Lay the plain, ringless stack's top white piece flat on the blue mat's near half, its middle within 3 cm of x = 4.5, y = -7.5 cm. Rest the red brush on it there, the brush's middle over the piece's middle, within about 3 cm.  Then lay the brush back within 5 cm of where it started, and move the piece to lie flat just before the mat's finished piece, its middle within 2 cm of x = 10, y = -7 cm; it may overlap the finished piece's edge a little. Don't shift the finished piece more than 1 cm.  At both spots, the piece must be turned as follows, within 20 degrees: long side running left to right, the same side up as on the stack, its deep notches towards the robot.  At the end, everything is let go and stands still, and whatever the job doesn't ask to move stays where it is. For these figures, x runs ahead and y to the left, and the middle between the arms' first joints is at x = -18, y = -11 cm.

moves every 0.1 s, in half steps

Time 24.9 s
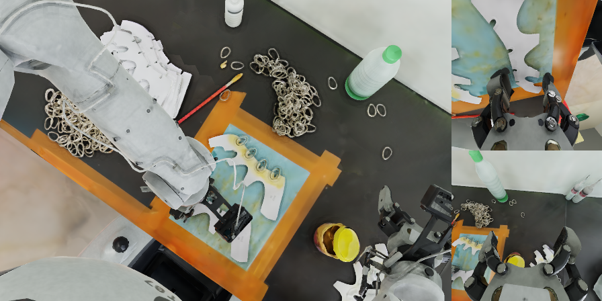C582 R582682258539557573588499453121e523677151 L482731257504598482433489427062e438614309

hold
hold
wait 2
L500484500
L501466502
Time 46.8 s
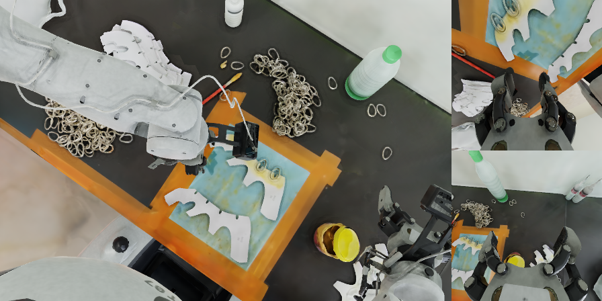C582 R582682258539557573588499453121e523677151 L486719281509599494489495401048e412625309

L501492443495538503508
L501490443498536504505
L503490442498536504507
L503490442497538502505e532510497
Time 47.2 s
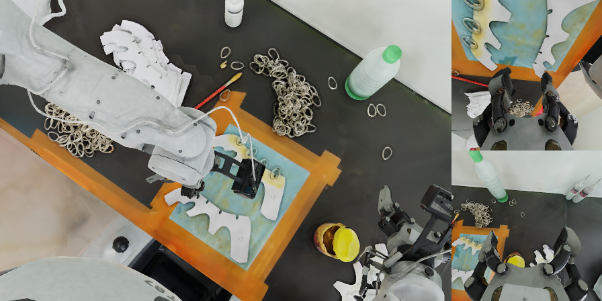C582 R582682258539557573588499453121e523677151 L486717269504599490463492407056e418625309

L502492447497536502508e529510496
L501494450495530503506
L501494463497524502500
L500494473498518501500
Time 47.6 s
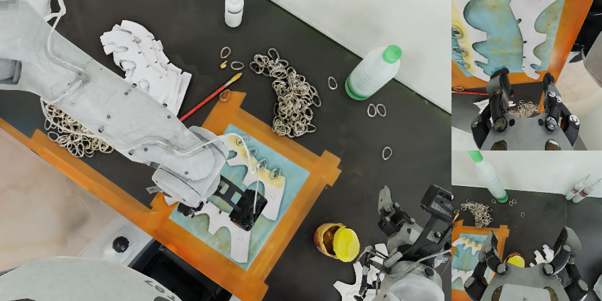C582 R582682258539557573588499453121e523677151 L486716260500599487445489417062e424626308

L501496477498516501500
L502496479498514501500
L501496484500510500500e523486501
L500496490500508500500e520482503
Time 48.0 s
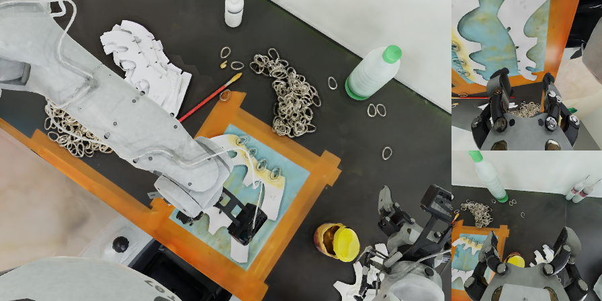C582 R582682258539557573588499453121e523677151 L486716256498599486438488422062e428626308

L500496490501508502506
L501496487500508500506
L500498486498510501500
L500498490500506500500
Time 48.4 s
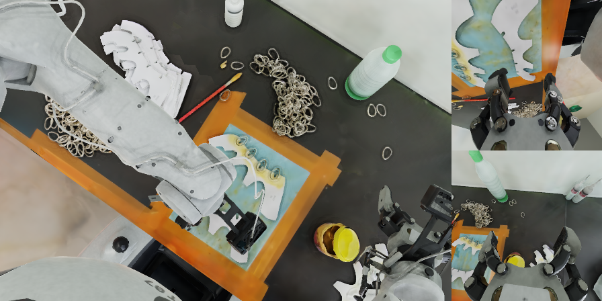C582 R582682258539557573588499453121e523677151 L486716254496599486434487426067e430625308

hold
Le507488503
Le507488503
hold
